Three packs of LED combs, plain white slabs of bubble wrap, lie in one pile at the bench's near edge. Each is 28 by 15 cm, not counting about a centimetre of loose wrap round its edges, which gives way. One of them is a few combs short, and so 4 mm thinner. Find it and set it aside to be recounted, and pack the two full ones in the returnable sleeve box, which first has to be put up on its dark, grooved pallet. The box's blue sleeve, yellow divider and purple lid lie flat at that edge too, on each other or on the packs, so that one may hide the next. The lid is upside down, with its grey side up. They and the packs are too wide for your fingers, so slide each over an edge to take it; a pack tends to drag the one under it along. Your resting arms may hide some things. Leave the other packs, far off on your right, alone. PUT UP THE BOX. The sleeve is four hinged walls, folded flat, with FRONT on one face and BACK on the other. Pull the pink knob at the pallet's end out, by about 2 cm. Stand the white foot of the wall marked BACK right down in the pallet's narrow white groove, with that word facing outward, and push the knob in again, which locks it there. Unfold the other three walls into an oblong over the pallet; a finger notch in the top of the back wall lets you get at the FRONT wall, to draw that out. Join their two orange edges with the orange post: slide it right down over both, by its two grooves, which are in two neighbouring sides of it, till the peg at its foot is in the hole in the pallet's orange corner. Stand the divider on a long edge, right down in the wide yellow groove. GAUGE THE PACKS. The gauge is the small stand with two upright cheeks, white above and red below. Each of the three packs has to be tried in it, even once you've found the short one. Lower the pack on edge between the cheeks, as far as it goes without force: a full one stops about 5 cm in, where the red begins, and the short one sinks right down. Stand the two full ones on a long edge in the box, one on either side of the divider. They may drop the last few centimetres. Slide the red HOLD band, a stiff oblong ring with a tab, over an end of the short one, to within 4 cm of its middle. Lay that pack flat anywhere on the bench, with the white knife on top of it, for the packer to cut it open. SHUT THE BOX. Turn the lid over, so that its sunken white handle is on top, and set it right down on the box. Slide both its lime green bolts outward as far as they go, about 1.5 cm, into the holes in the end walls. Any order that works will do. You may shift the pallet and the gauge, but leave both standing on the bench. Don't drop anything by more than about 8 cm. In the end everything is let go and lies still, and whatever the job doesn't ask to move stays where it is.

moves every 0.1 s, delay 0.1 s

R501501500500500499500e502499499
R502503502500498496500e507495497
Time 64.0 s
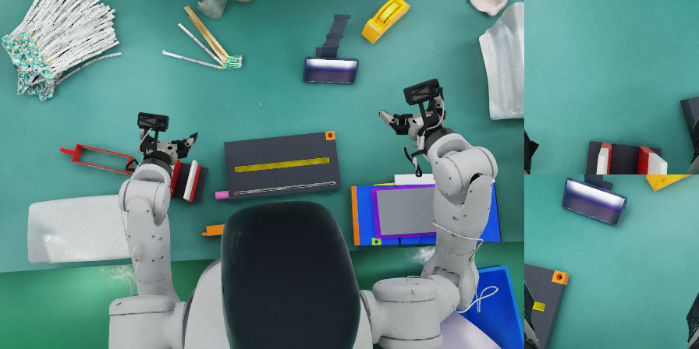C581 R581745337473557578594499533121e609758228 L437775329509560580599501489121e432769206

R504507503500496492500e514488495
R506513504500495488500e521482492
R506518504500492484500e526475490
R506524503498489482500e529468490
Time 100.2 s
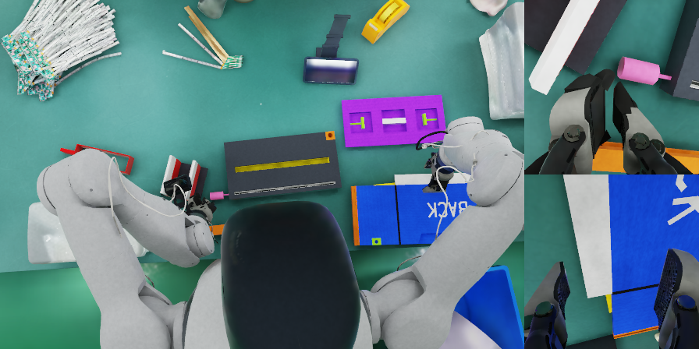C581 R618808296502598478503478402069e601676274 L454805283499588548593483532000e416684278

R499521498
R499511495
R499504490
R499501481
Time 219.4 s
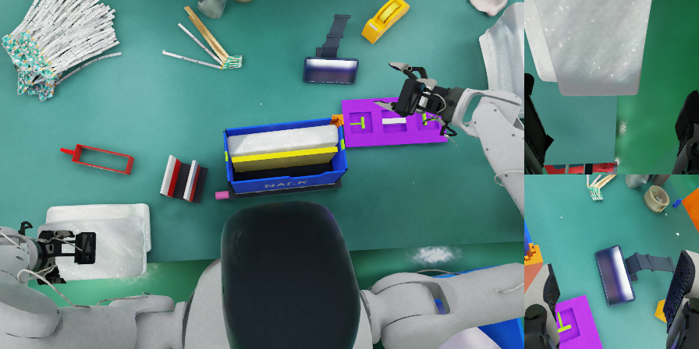C581 R564734344418537544529460587084e630688242 L378755240505600504507503400098e421631218

L502477471520498499500
L502482473520497499500
L503489475520498499495
L502494476520498499495
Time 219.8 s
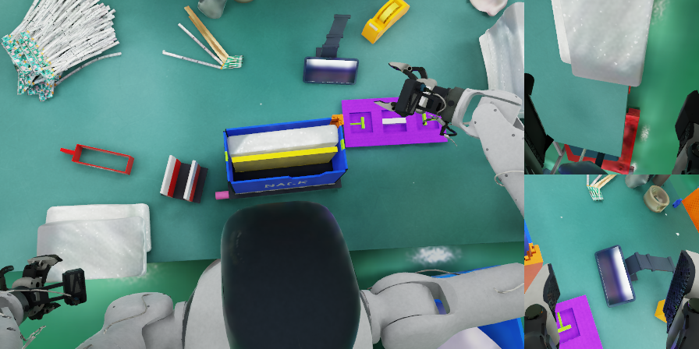C581 R564734344418537544529460587084e630688242 L379747229504595532507531405097e429630197

L503501477520498499500e501511461
L502505478520498500500e496514462
L503513479519497499500
L503518482519497499500
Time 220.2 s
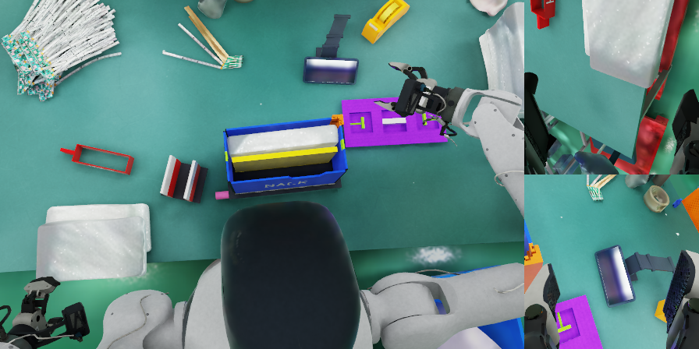C581 R564734344418537544529460587084e630688242 L380749221503582557508557418094e429636181

L502525485520497499500
L502530487520497499500
L502535492518498500500
L502537496517498500500
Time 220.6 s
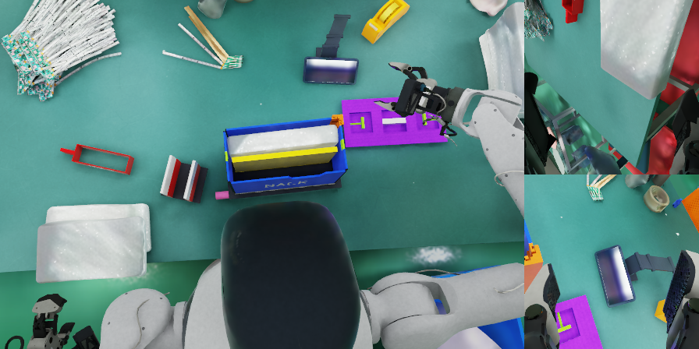C581 R564734344418537544529460587084e630688242 L381759215500564577508577436094e422650164

L502530499513498499500
L501531503511499500500
L499534506512499501500e498557469
L500537507513499500500e504566468
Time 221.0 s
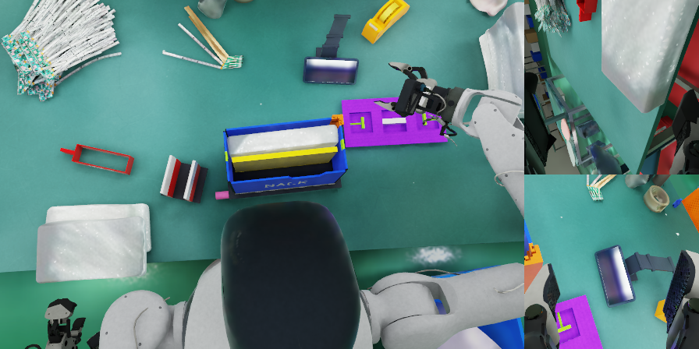C581 R564734344418537544529460587084e630688242 L381773215498550587508586450094e418668153

L499523506509499501500
L498523508508499502500
L497529510509499502500e508554487
L498534512510499501500e512563488
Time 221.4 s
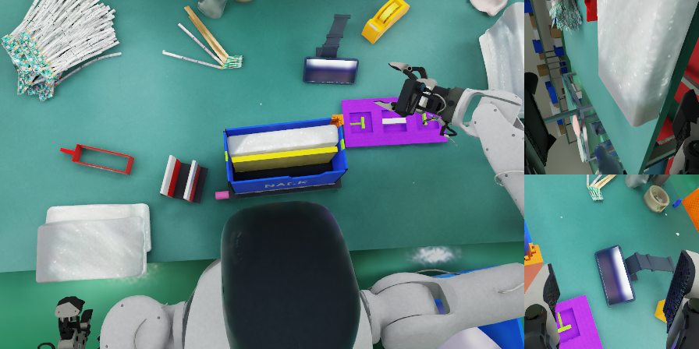C581 R564734344418537544529460587084e630688242 L381784218497539592506592461094e419688145

L497523510508499502500
L498519509506499502500
L499518508505499501500e513537499
L500518508504499501500e517537499
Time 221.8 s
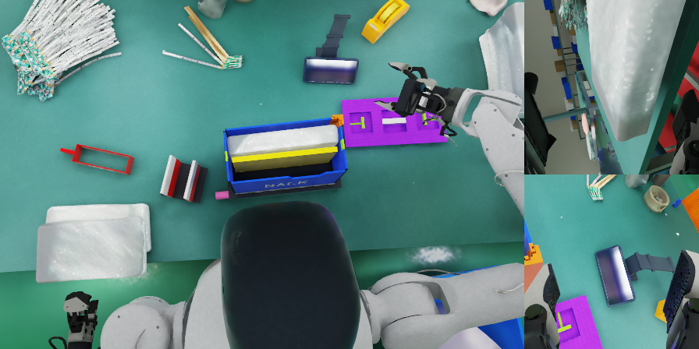C581 R564734344418537544529460587084e630688242 L381793221495531595504595470094e423705144

L497513507504498502500
L498510506504499501500
L500508505
L500507504502499500500e514521502
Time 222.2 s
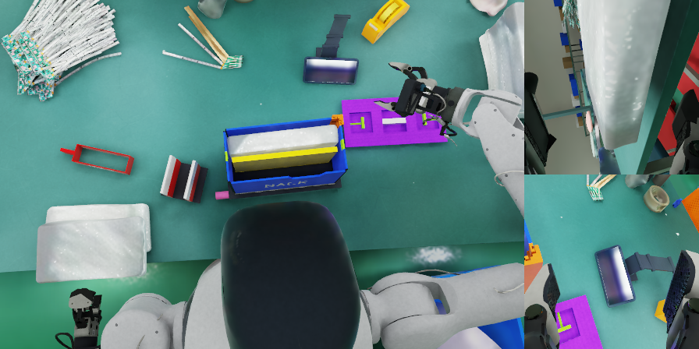C581 R564734344418537544529460587084e630688242 L380797222493526596503597474094e427715144

L499507504e518523502
L497506504503499501500
L497505505503500501500
L498504503
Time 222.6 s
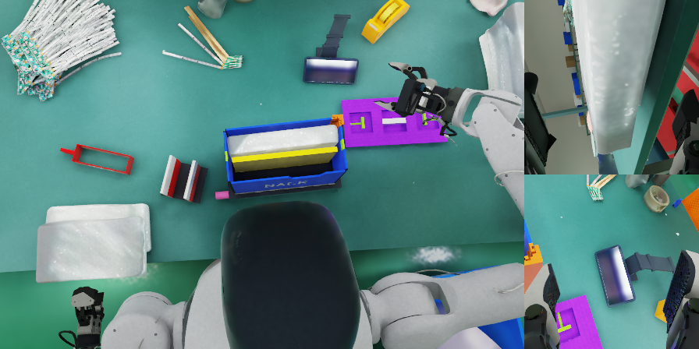C581 R564734344418537544529460587084e630688242 L380800223492524597503597477094e431721145

L500502503e508509502
L500500502e509507501
L498499502
L499499501
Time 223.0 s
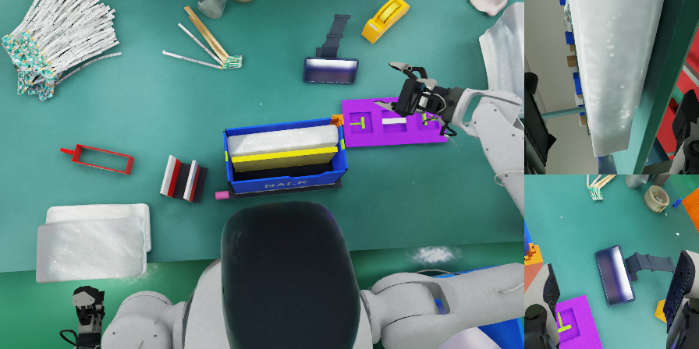C581 R564734344418537544529460587084e630688242 L380801224492523597503597477094e432725146

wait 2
L500501511506500501490
L500502521512500501490
L500503517508500500494
L500503514507500500492e509527513
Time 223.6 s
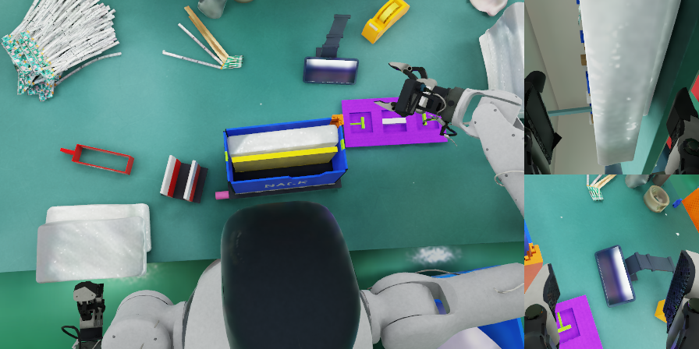C581 R564734344418537544529460587084e630688242 L379801228492514599501599486085e432730149

L500503514508501500493e511531516
L499502516509500500495
L497500510506499500500
L499501508503499500500
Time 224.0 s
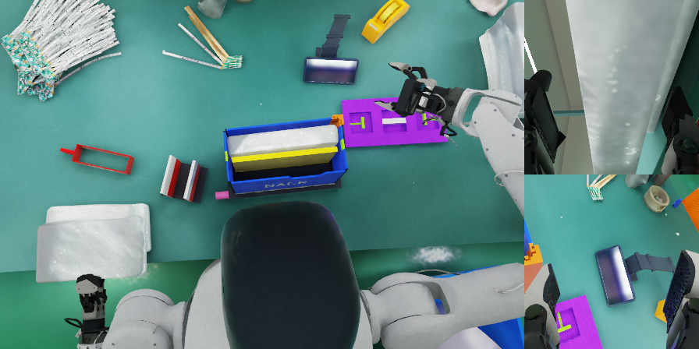C581 R564734344418537544529460587084e630688242 L379802234493503600501600497078e434740154

L500501508e511513508
L500500508e513515509
L498498508502499500500
L499498509
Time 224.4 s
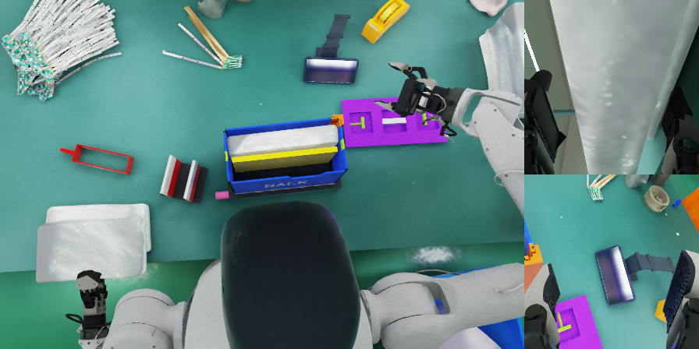C581 R564734344418537544529460587084e630688242 L379802237493502600501600498078e437744157

L501500506502501500500
L501499504501501500460e506508506
L500500503500500500460e508508506
L499498502501499501460
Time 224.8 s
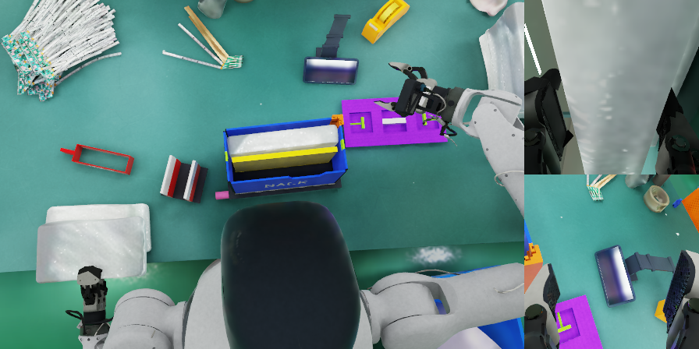C581 R564734344418537544529460587084e630688242 L379802238494502600501600499057e437745158

L499498502501500500477
L499497502501500500477
L499497501501500500478
L499497501
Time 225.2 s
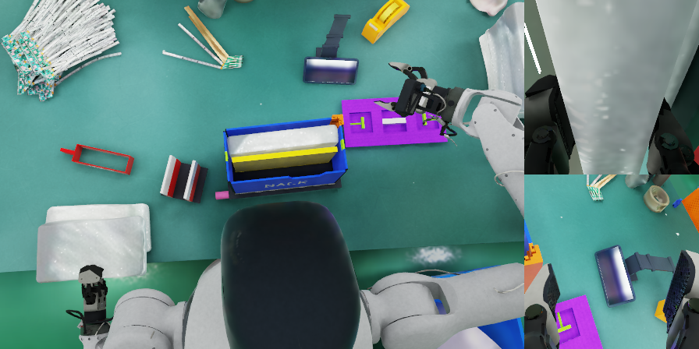C581 R564734344418537544529460587084e630688242 L379802239493501600501600499048e438746159

L499498501
L499498501
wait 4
L500485500
L500471500
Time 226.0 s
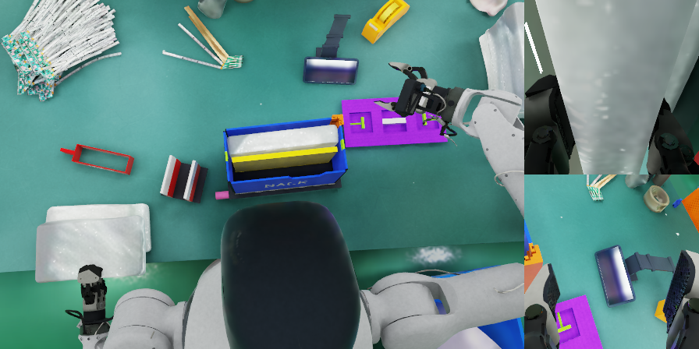C581 R564734344418537544529460587084e630688242 L379800239494500600501600500048e439744157

L498461496498499498490
L498458493496499494490
L495453493494499490490
L492451494492498486490
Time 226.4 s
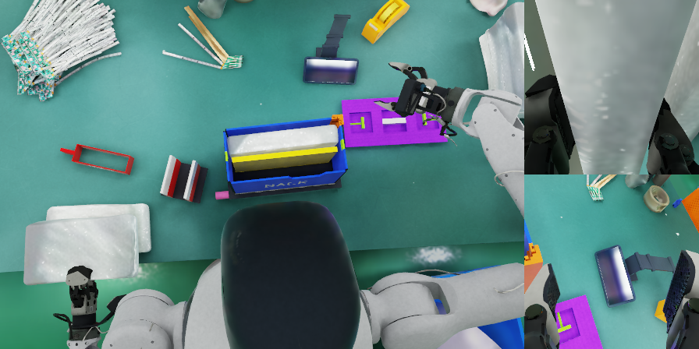C581 R564734344418537544529460587084e630688242 L377783238493506600512599495048e442734150

L490453499491497486490
L490457505491497486490
L491462510491496486490
L491465512490496486490
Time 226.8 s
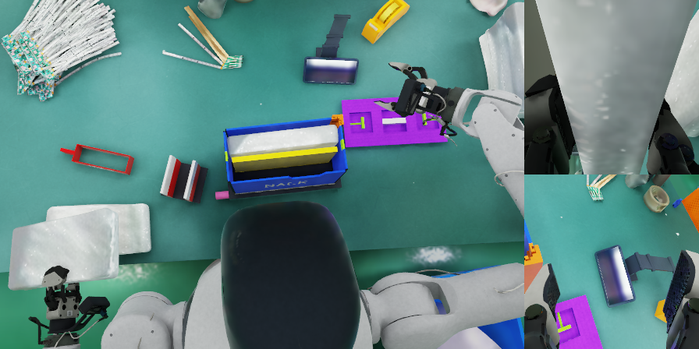C581 R564734344418537544529460587084e630688242 L373766240490519598536592486048e441718143

L492469513489497486490e484463493
L493471514489497487490e481464495
L497475513488498488490
L499477513487498489490
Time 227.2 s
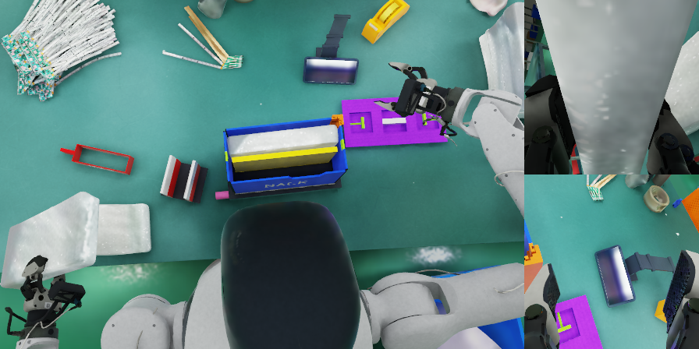C581 R564734344418537544529460587084e630688242 L370754245491536593557579475048e435705141

L502477514485499490490
L504477514485499491490
L507477514484500493490
L509478513483501493490e474449513
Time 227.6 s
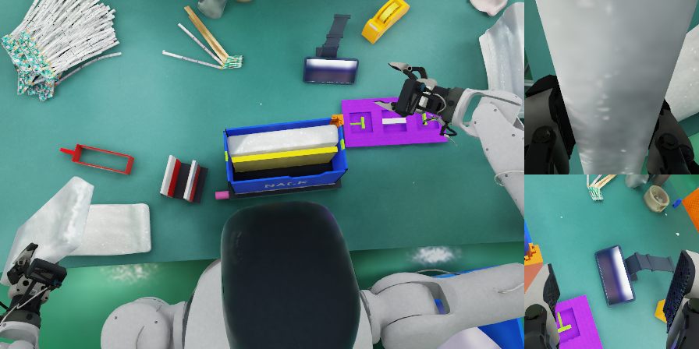C581 R564734344418537544529460587084e630688242 L372746251496556583570561462048e427691143

L513477516482501494490e473436520
L516480517480501496490
L519483520482501497490
L520485522483501497490e486435542
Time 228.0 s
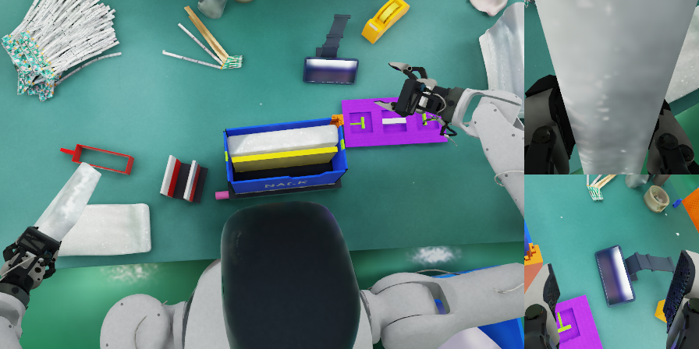C581 R564734344418537544529460587084e630688242 L379737259503574567575543450048e418670152

L514490515487501499490e494446537
L513495516487499500490
L516496521487496498490
L518497522488497498490
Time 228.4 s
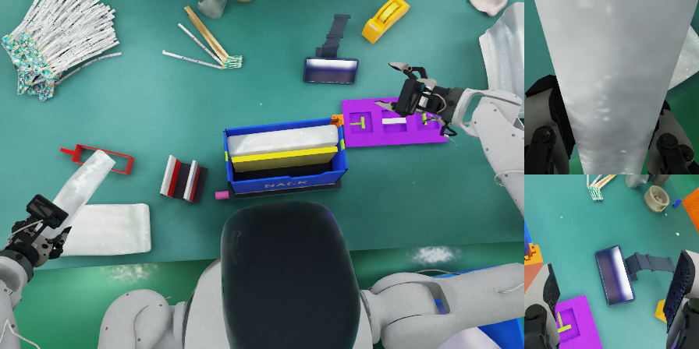C581 R564734344418537544529460587084e630688242 L386734266507583555578530445048e414652165

L517501520488496500490
L518504522488495500490
L518505521488495499490
L518507520489494500490e511475551
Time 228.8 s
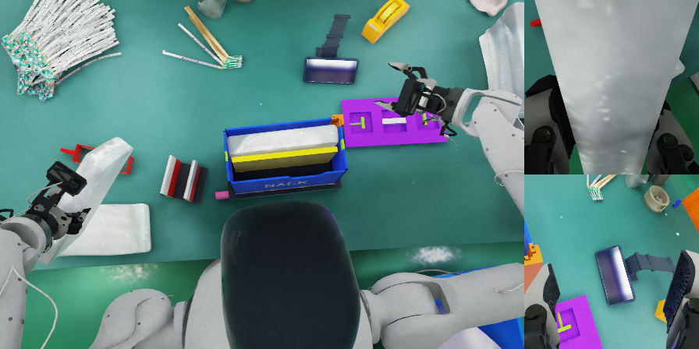C581 R564734344418537544529460587084e630688242 L395735275508591541583517446048e414639183

L519510520489493501490
L519511517489494501490
L520512517490493501490
L522513517490492501490
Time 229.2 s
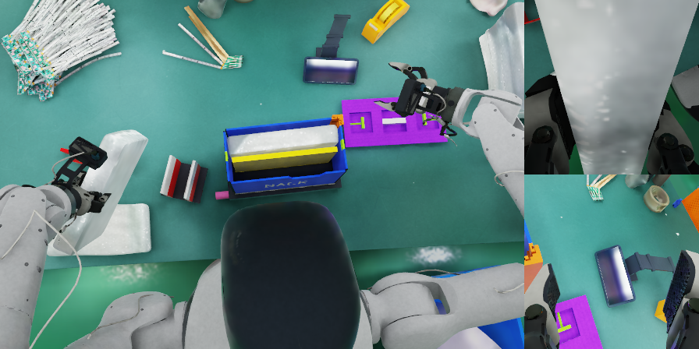C581 R564734344418537544529460587084e630688242 L406740284507596526589506455048e418632205

L522514515490493501490
L523514515491494502490
L525515515492494502490
L527515514492494502490
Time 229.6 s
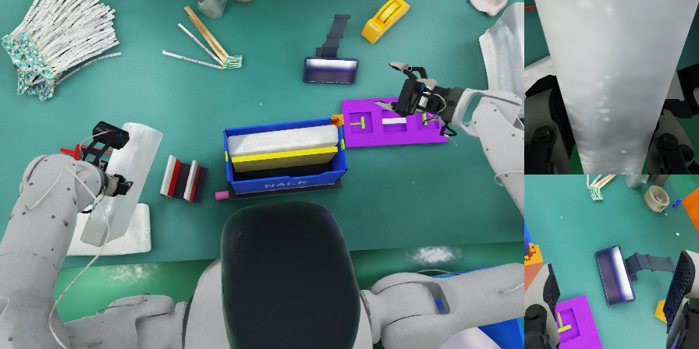C581 R564734344418537544529460587084e630688242 L415745289505599515593501464048e422630220

L516509509494496502490
L518507509496497502490
L523509511496495503490
L526510511495496502490
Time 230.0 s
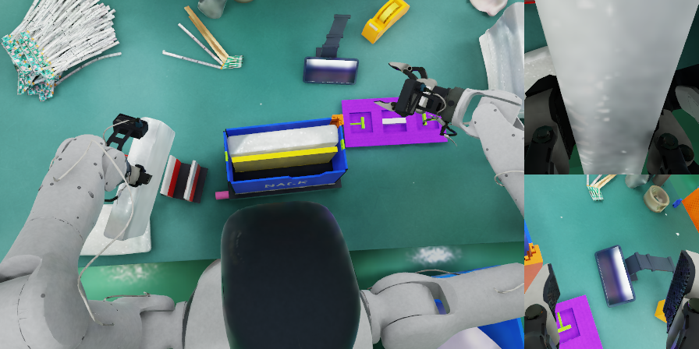C581 R564734344418537544529460587084e630688242 L427750293503600506596499473048e427631232

L519507509496497502490
L513508508498498502490
L510509507498499502490
L508509506
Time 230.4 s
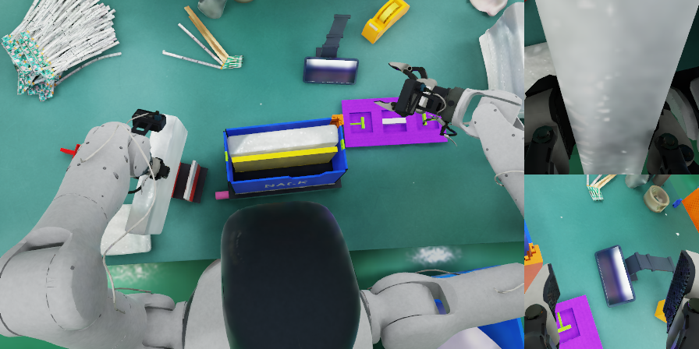C581 R564734344418537544529460587084e630688242 L434754295502600501597498478048e432633239

L506506506
L505505505500499501490
L504504506
L503503506
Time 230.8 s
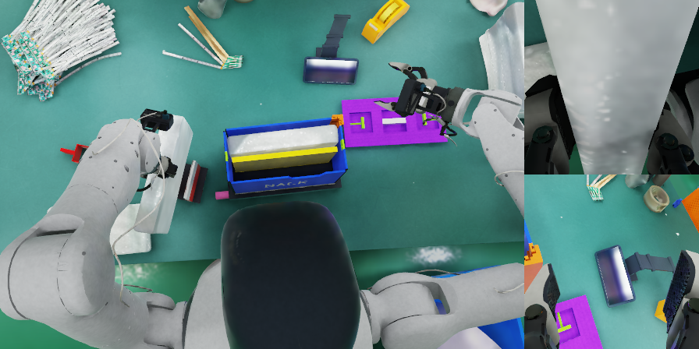C581 R564734344418537544529460587084e630688242 L437757296502600500598498479048e433634243

L503503505500500501490
L503504505
L502502505
L500500505
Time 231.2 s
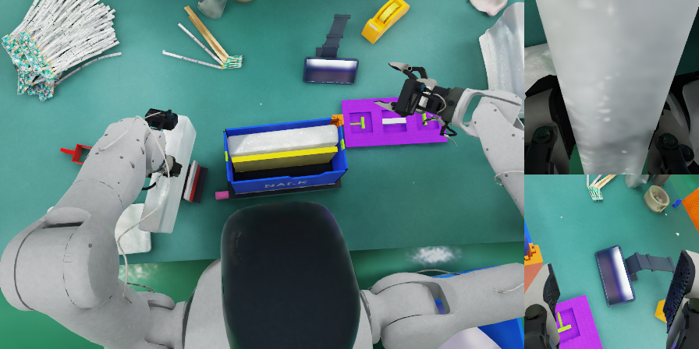C581 R564734344418537544529460587084e630688242 L438759296502600499598498479048e434635244

L498499504
L498499504
L498499504
L498499504
L498499502
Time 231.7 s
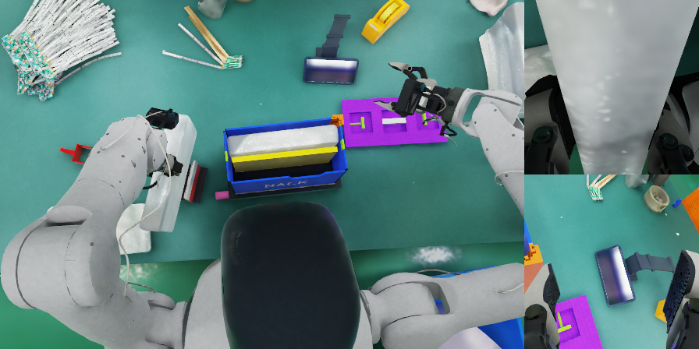C581 R564734344418537544529460587084e630688242 L439759297501600500598499479048e434635245

L498500501
hold
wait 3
L500509500
L500519500
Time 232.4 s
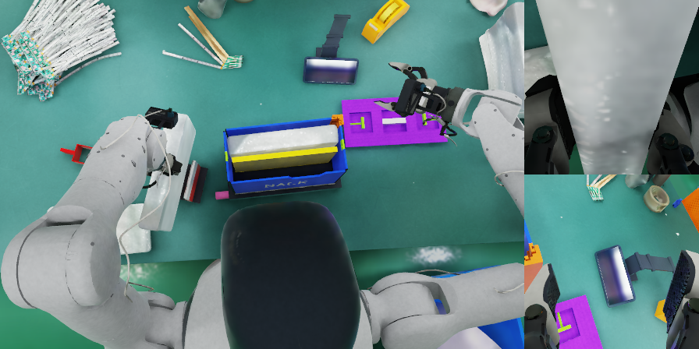C581 R564734344418537544529460587084e630688242 L438760298501600501598499479048e434636246

L500525498
L500525497
L500517497
L500513498
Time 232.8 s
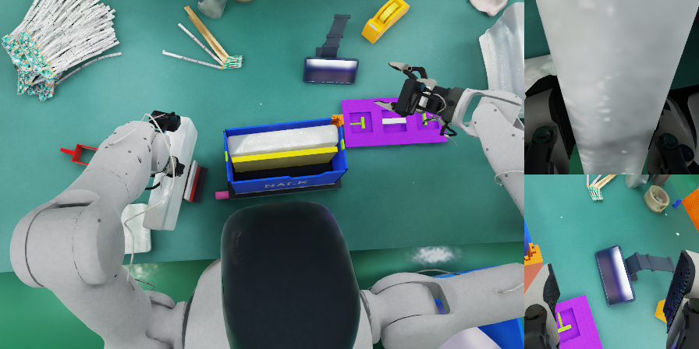C581 R564734344418537544529460587084e630688242 L438768298501600500598499479048e434639252

L500513500
L500513499
L500511499
L501509499
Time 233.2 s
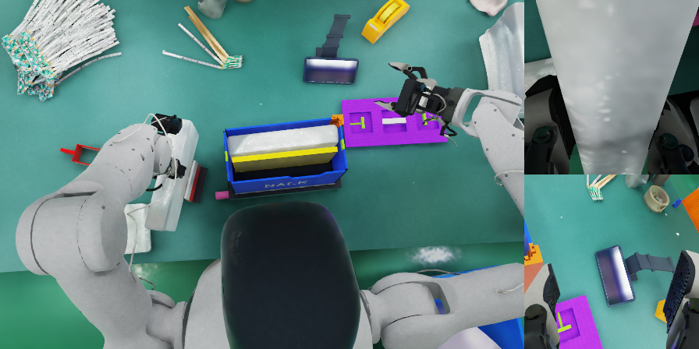C581 R564734344418537544529460587084e630688242 L438773298501600500598499479048e434641255

L501507499
L501507499
L501507500
L501506500
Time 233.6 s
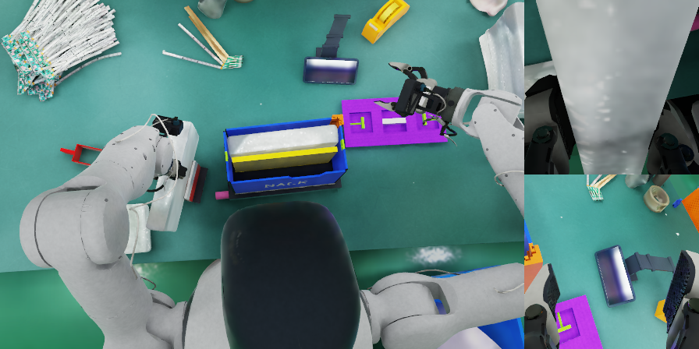C581 R564734344418537544529460587084e630688242 L438776297501600500598499479048e434643257

L501503500499500500505
hold
L500500499500500500514
L500500499500500500510
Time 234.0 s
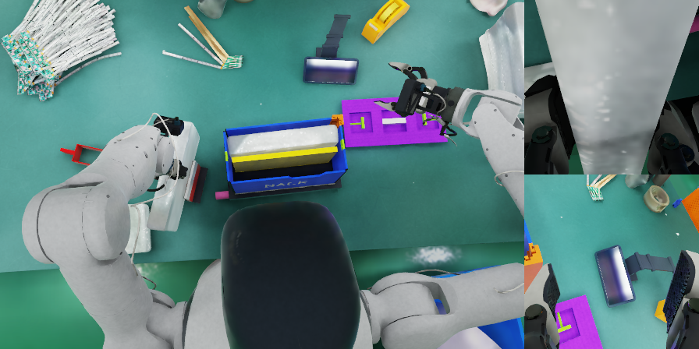C581 R564734344418537544529460587084e630688242 L438777298501600500598499479051e434644258

L500500499500500500506
hold
hold
hold
